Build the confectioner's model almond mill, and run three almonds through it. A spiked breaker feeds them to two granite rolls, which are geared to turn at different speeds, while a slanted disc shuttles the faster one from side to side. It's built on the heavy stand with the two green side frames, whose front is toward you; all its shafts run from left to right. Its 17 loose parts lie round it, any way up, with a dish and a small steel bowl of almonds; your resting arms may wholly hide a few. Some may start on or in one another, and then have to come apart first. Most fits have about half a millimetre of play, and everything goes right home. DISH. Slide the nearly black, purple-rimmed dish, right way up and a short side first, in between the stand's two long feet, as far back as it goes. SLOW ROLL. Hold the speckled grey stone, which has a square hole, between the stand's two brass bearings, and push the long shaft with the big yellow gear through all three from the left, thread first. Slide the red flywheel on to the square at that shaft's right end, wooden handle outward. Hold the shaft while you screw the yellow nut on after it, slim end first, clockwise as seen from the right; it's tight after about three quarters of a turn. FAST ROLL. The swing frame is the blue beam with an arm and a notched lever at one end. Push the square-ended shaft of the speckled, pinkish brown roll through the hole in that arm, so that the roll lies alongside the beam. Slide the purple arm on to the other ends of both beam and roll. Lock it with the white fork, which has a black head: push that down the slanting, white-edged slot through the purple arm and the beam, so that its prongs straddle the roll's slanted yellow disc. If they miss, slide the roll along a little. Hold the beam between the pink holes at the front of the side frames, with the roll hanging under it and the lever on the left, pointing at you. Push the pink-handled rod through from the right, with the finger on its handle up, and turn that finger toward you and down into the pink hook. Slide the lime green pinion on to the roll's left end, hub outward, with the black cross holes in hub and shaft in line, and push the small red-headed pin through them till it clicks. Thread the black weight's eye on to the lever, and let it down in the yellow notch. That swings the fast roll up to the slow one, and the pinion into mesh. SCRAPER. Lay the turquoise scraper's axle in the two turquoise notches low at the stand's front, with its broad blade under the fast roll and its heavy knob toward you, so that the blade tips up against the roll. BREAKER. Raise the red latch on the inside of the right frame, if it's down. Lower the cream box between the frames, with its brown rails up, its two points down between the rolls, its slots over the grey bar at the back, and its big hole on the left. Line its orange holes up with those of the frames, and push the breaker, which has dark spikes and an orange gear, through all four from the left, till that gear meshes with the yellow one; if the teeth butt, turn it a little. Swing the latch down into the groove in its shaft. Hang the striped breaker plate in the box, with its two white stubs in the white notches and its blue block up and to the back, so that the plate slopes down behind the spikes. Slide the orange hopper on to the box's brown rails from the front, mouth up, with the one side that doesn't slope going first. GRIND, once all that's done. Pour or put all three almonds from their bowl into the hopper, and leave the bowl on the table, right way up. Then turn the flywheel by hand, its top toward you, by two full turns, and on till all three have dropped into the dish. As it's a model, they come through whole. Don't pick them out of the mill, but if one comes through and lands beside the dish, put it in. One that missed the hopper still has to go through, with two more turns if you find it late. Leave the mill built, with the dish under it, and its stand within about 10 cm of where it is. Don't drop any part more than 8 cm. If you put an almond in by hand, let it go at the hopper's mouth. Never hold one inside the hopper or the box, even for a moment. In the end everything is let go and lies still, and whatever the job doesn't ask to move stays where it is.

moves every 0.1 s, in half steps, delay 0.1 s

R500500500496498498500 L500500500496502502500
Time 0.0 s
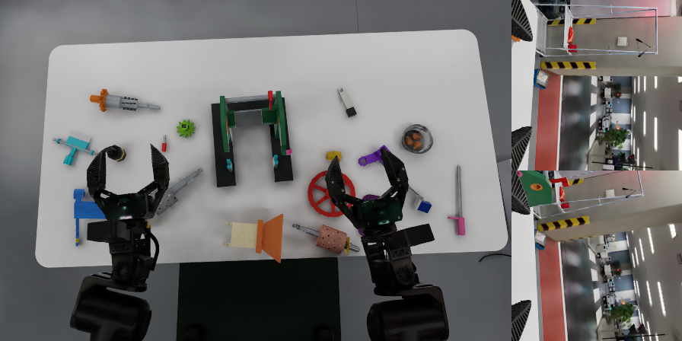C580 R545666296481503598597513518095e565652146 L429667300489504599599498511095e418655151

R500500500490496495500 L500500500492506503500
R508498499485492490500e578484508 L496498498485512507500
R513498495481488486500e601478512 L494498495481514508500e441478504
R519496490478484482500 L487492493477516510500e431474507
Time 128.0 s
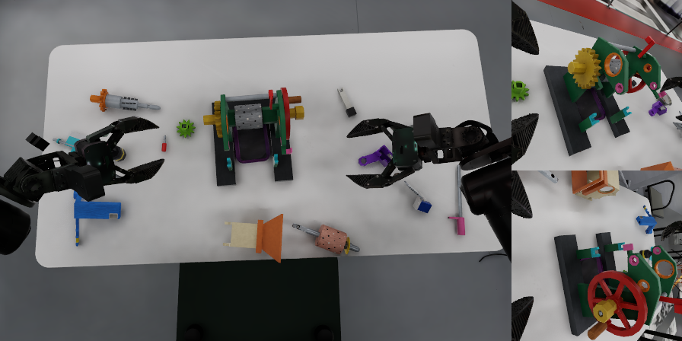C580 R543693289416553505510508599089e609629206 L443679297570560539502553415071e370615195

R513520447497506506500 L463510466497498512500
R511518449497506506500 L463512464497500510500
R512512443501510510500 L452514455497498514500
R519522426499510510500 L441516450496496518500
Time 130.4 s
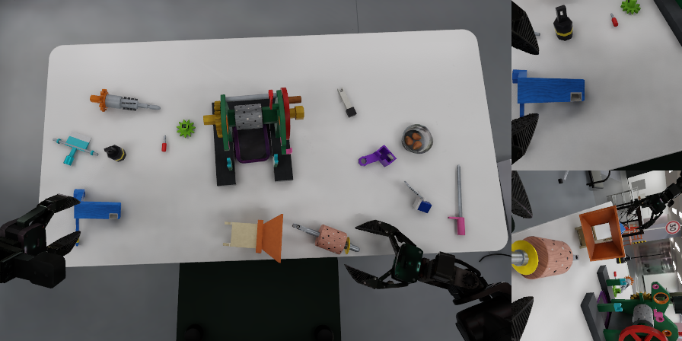C580 R545708243408525531535513593089e613630170 L395696260525589538485542411071e366569185

L502520500
L502518502
L502516500
L500516500
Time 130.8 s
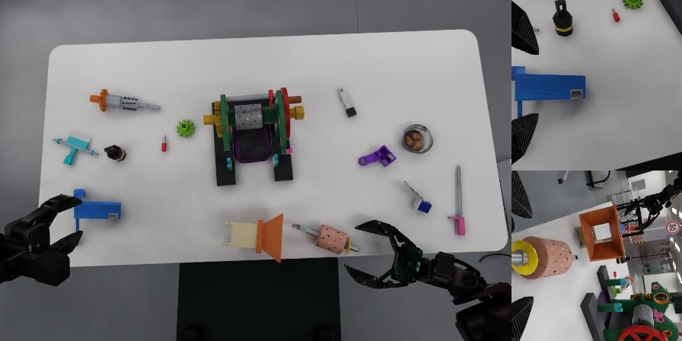C580 R544708243408525531535513593089e613630170 L395699261525589538485542411071e366572186

L500514500
L500508500
L500504500
hold
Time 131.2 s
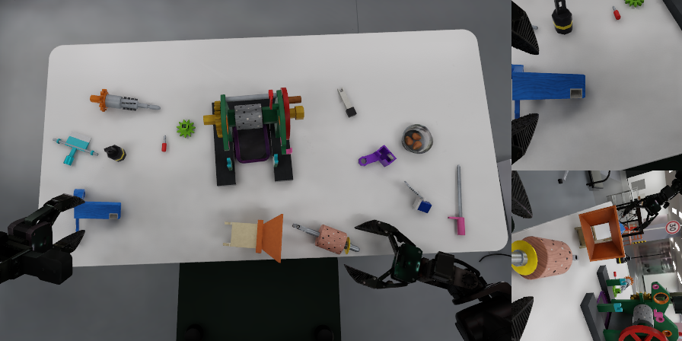C580 R544708243408525531535513593089e613631170 L395700261525589538485542411071e365575186

L500504498
L498504496
L500504496
L500502498
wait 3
R487504505502500498500 L506514505
R475508510506500497500 L511528511
R479504508 L509520511
R483504506 L505514511
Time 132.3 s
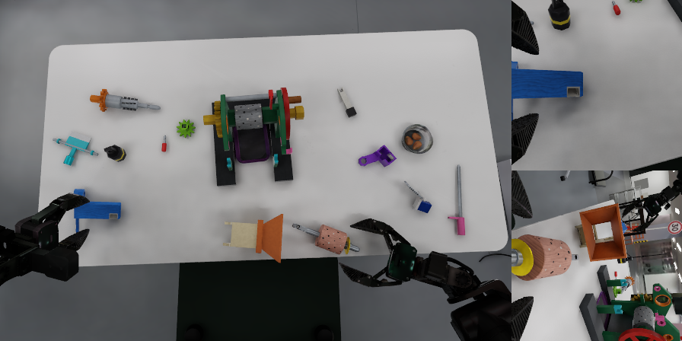C580 R541709245409525532535510593089e612632171 L397705263525589538485542410071e365579186

R483506506 L503514510
R481504506 L505516509
R483502506 L503514508
R485502505 L501512508
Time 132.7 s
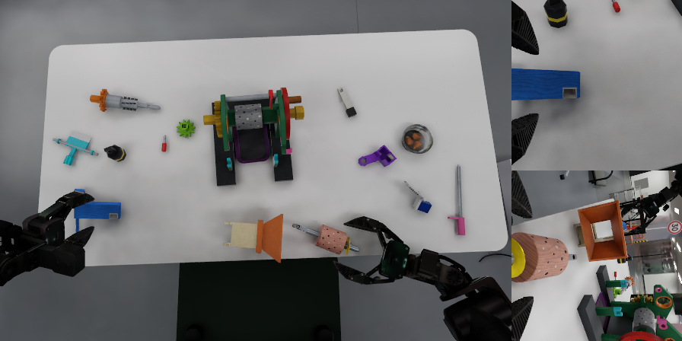C580 R538710246409525532536510593089e610634171 L397708264525589538485542410071e364583186

R487504505 L501510506
R487504505 L501510506
R487502505 L501510506
R494502501500500498460 L501504506500500500460
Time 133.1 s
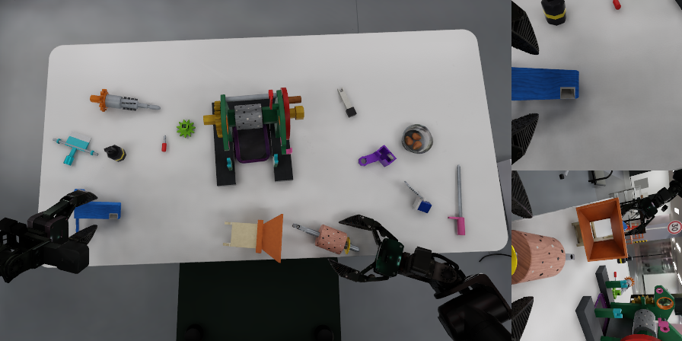C580 R535711247409525532536510593087e610635171 L398710265525589537485542410068e364586186

R498500500500500498460 L500500504502500500460
R502500498500500500460 L498498504502500500461
R502502496500500500475 L498500500500500502479
R502502496500500500489 L498500500500500502488
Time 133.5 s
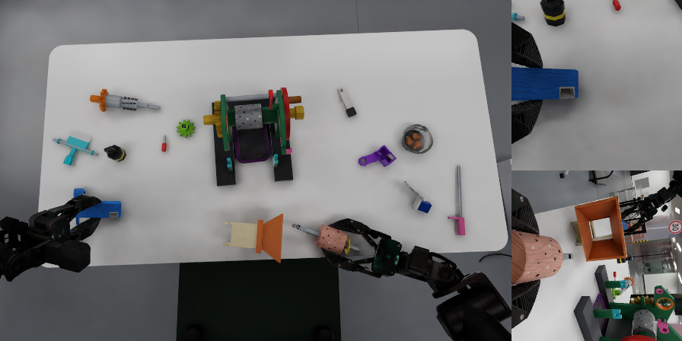C580 R535710247409525532536510593055e610635171 L398710265525589538485542411038e364586186

R502502496500500500488 L498500500500500500488
R502502498500500500488 L498500500500500500488
hold
hold
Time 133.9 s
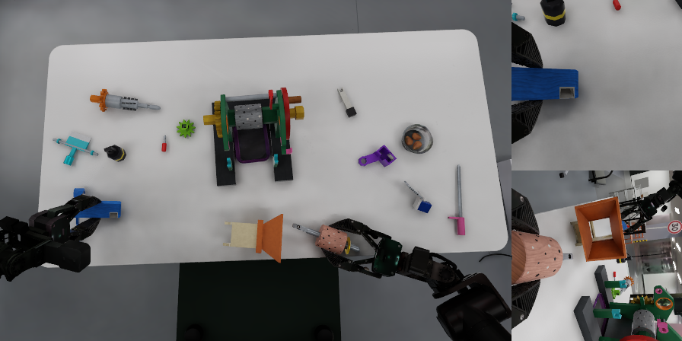C580 R535710247409525532536510593055e611632171 L398710265525589538485542410038e364584186

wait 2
R500482498 L500478500
R500462498 L500458500
R502432502498496500490 L506434505
R503414506496492500490 L512424503
R504416519496486502490 L538438504494500497490
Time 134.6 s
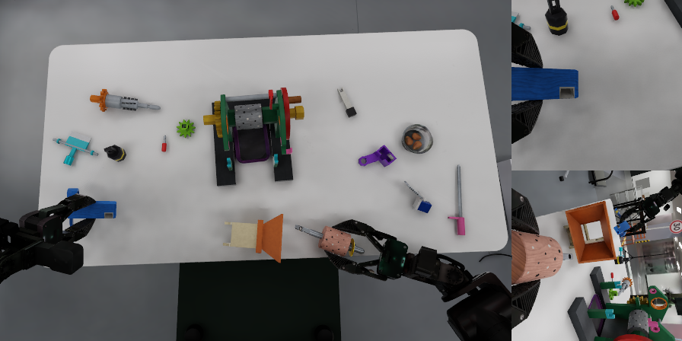C580 R536700247409527530534513593055e616626173 L398699265524589538486542410038e365578186

R503428526496482504490 L560454504488498495490
R504432537496480504490 L573456509491498491490
R503452530500488502490 L549470511497500494490
R496462544502488500490 L551478509495500493490
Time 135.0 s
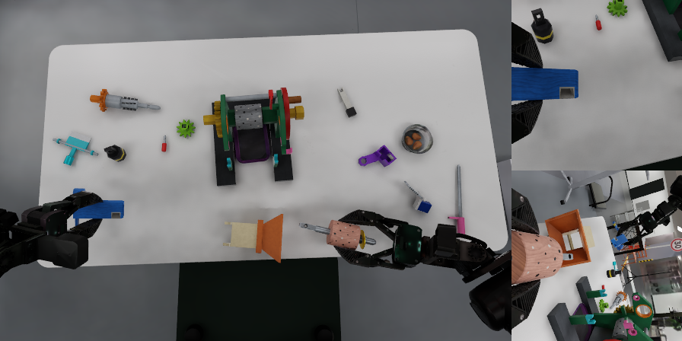C580 R538689251405527518523518596055e620619180 L408692265527591531489535407038e365575186

R487464551496482502490 L566480506489498493490
R487450571500482504490 L583472512491498491490
R491462553502490504490 L557478512497500492490
R479478550502490504490 L557480510497500492490
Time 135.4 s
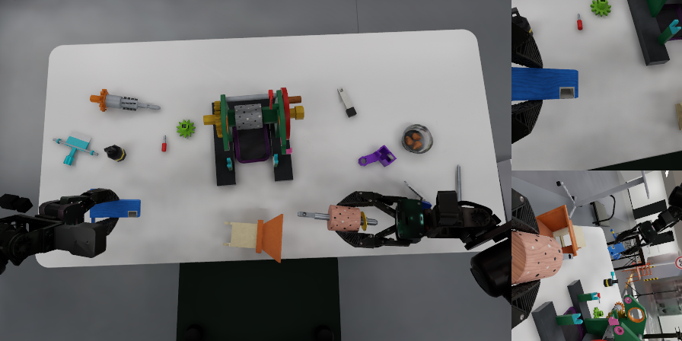C580 R536684260404527506512522597055e618623187 L420689265530592525492528404038e364582187

R465488551498482504490 L566480506491498493490
R456482564498480504490 L586474508491498491490
R471480551502488502490 L559478512497500494490
R462488536502492502490 L559480512497500492490
